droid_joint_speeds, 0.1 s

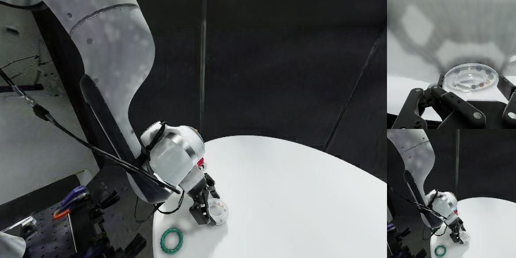R joints -13 35 -12 -124 -115 164 152, 505 -255 7, 29 -50 -82, 87 50 0, 88. Camera 254 -417 473, 60 64 -48, 72 -69 -1

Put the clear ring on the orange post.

[0.02, 0.00, -0.06, 0.02, 0.27, 0.14, -0.29, 0.20]
